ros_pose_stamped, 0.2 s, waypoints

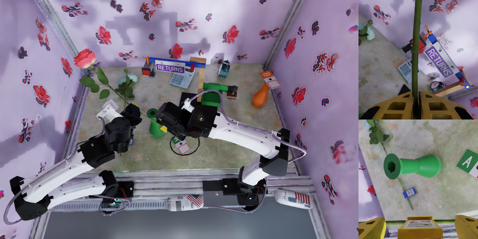R 188 22 269, 50 36 -79, -36 -74 -57, 65. L 245 162 322, 98 -9 -18, 8 -66 75, 4. Camera -188 -22 942, 51 1 -86, -2 -100 -2
right_pose: {position: {x: 0.1882, y: 0.0219, z: 0.2688}, orientation: {x: -0.911, y: 0.253, z: -0.203, w: 0.256}}
right_gripper: {position: 0.0646}
left_pose: {position: {x: 0.2446, y: 0.1623, z: 0.3222}, orientation: {x: 0.711, y: 0.291, z: 0.569, w: 0.294}}
left_gripper: {position: 0.0038}

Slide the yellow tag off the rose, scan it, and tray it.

right_pose: {position: {x: 0.1882, y: 0.0219, z: 0.2689}, orientation: {x: -0.911, y: 0.253, z: -0.203, w: 0.256}}
right_gripper: {position: 0.0597}
left_pose: {position: {x: 0.2446, y: 0.1623, z: 0.3223}, orientation: {x: 0.710, y: 0.291, z: 0.569, w: 0.294}}
left_gripper: {position: 0.0000}
